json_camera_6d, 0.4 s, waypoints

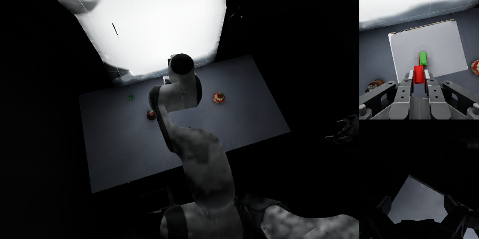R 694 52 771, -13 21 97, -65 72 -24, 85. L -4 -176 848, -3 -2 100, 100 -8 3, 15. Camera 1009, 0 -32 -95
{"right": {"position": [0.694, 0.052, 0.771], "rotation": [0.747, 0.664, -0.048, -0.653, 0.717, -0.242], "gripper": 0.085}, "left": {"position": [-0.004, -0.176, 0.848], "rotation": [-0.077, -0.997, -0.021, 0.996, -0.078, 0.032], "gripper": 0.015}}

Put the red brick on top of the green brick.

{"right": {"position": [0.694, 0.052, 0.771], "rotation": [0.747, 0.663, -0.047, -0.652, 0.718, -0.243], "gripper": 0.085}, "left": {"position": [0.006, -0.189, 0.870], "rotation": [-0.025, -0.999, -0.029, 1.000, -0.026, 0.015], "gripper": 0.000}}
